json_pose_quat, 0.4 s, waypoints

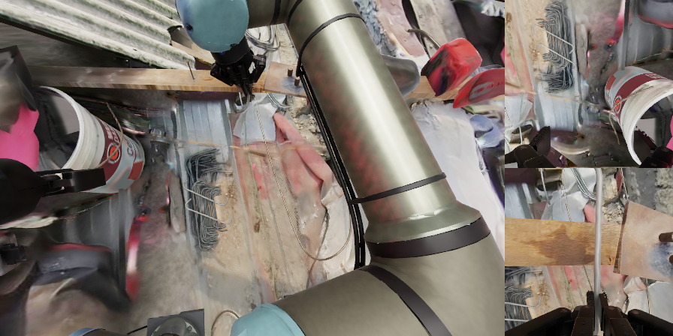R 597 -52 462, -1 -34 -94, -21 -92 33, 7. L 374 278 517, 46 3 -89, -1 100 2, 88. Camera 209 10 887, 38 -10 -92, -12 -99 6
{"right": {"position": [0.597, -0.052, 0.462], "rotation": [0.171, 0.980, -0.103, 0.015], "gripper": 0.007}, "left": {"position": [0.374, 0.278, 0.517], "rotation": [0.238, -0.003, 0.971, 0.013], "gripper": 0.088}}

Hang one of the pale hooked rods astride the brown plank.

{"right": {"position": [0.607, -0.057, 0.438], "rotation": [0.171, 0.980, -0.103, 0.016], "gripper": 0.000}}
